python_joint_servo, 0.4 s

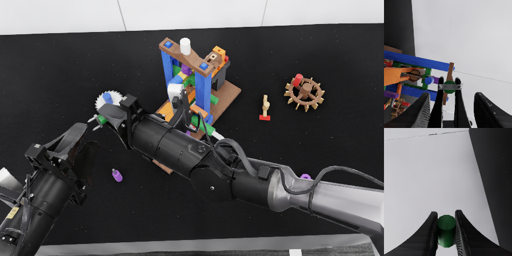R joints 59 97 -66 24 -17 73, 280 135 240, 58 80 -19, -19 -9 -98, 15. L joints -71 40 -24 -88 -49 -19, 229 171 248, 92 -37 -14, 19 11 98, 41. Camera 2 -3 704, 47 0 -88, -4 -100 -2
right.servo_j([1.030, 1.694, -1.154, 0.410, -0.297, 1.272])
right.gripper.move(0.015)
left.servo_j([-1.243, 0.707, -0.414, -1.531, -0.848, -0.335])
left.gripper.move(0.041)

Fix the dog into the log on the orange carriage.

right.servo_j([0.935, 1.621, -1.082, 0.298, -0.342, 1.214])
right.gripper.move(0.000)
left.servo_j([-1.440, 0.662, -0.414, -1.617, -1.050, -0.261])
